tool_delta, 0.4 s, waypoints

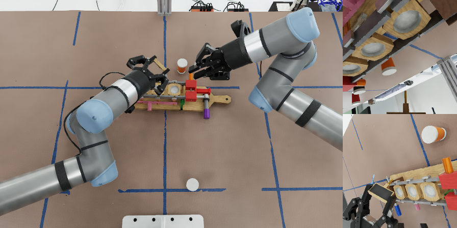R 83 596 363, -74 67 -1, 63 70 -33, 24. L -28 630 407, 48 44 76, -72 -29 62, 52. Camera 813, 1 94 35, 100 -2 0

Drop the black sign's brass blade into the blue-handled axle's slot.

R351551492476501419501 L574572473462542433460
